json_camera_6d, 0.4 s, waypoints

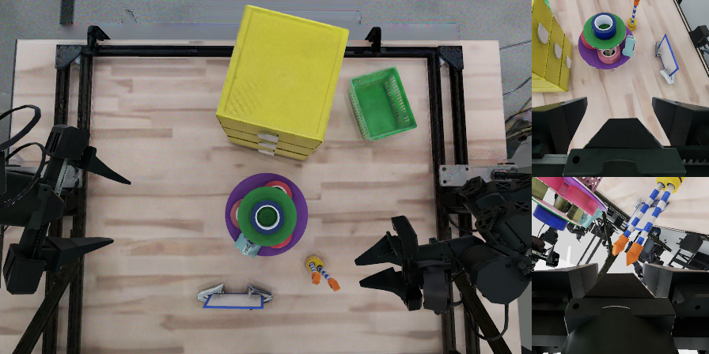R 178 172 525, -96 24 17, 29 83 48, 53. L -209 46 393, 57 22 79, -25 96 -9, 78. Camera 699, 2 -8 -100
{"right": {"position": [0.178, 0.172, 0.525], "rotation": [0.028, -0.511, 0.859, 0.294, 0.826, 0.482], "gripper": 0.053}, "left": {"position": [-0.209, 0.046, 0.393], "rotation": [0.778, 0.150, -0.609, -0.254, 0.963, -0.087], "gripper": 0.078}}

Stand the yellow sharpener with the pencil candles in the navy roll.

{"right": {"position": [0.159, 0.197, 0.605], "rotation": [0.267, -0.108, 0.957, 0.179, 0.982, 0.061], "gripper": 0.054}, "left": {"position": [-0.208, 0.046, 0.393], "rotation": [0.779, 0.150, -0.609, -0.254, 0.963, -0.087], "gripper": 0.079}}
